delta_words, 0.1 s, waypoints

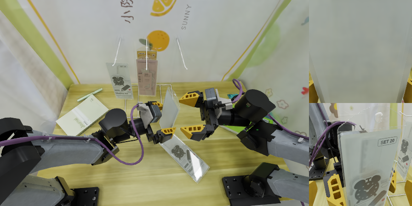R 103 378 217, -100 1 6, 6 2 100, 93. L 60 439 235, 93 4 36, 36 0 -93, 84. Camera 620, 3 83 56, 100 -3 0

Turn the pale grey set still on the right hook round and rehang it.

R left 3 up 7 tipaway 3 cw 1 tipleft 2 open 1 L right 1 down 2 near 12 tipaway 1 cw 7 tipright 1 close 18
